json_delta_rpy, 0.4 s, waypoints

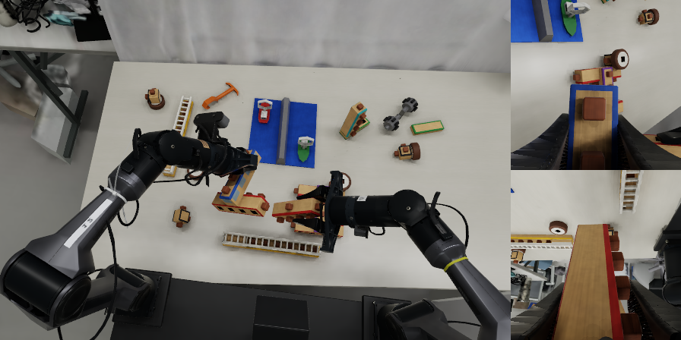R 190 -54 231, 11 76 -64, -99 9 -7, 43. L 273 78 255, 27 -61 -74, -18 -79 58, 31. Camera -38 35 950, 39 3 -92, 11 -99 2

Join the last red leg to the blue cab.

{"right": {"position": {"x": 21.6, "y": 19.0, "z": 17.8}, "rotation": {"roll": 5.9, "pitch": 5.5, "yaw": -7.4}, "grip": 0.00}, "left": {"position": {"x": -39.3, "y": -34.4, "z": 33.4}, "rotation": {"roll": -8.8, "pitch": 4.3, "yaw": 1.2}, "grip": 0.00}}
